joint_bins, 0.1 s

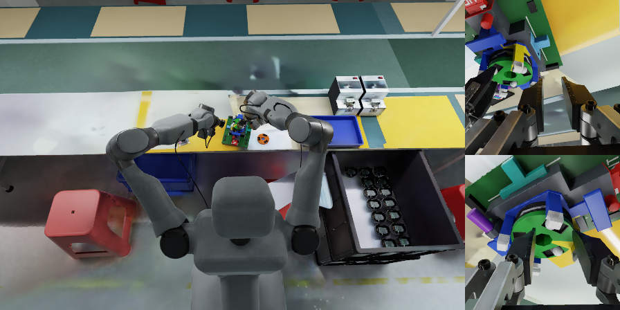R joints -119 -82 59 71 -55 37 19, 645 -34 106, 26 28 -93, -73 68 0, 38. L joints 116 63 -74 -93 42 -26 18, 638 65 151, 54 -28 -79, 46 89 0, 17. Camera -160 26 1257, 47 -1 -88, -2 -100 0

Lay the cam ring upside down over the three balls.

128 128 128 128 128 128 128 200 128 128 128 128 128 128 128 43
